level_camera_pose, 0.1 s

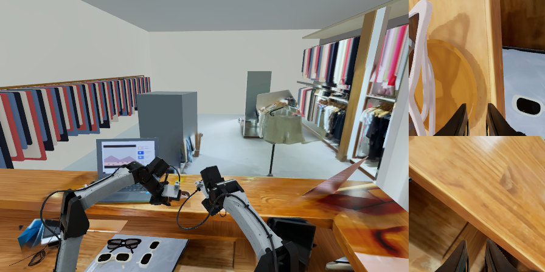R 50 523 752, 4 66 75, 77 -49 40, 16. L -161 577 839, 39 84 39, -13 46 -88, 17. Camera 852, 0 30 95, 100 0 0
R513631438504566575577451540016 L460644460539584539487546412017

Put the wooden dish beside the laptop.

R513631438504566575577450540017 L459646460538584538487546412017
